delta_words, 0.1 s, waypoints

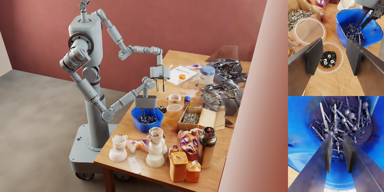R 12 1206 1496, 0 100 -1, 100 0 -5, 20. L 129 1097 1691, 2 70 -71, -98 -13 -15, 43. Base. Camera 1294, 0 56 83, 100 0 0

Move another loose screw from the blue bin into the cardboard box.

R left 4 down 33 near 1 tipaway 0 open 1 L right 0 tipaway 0 close 1 B500500499
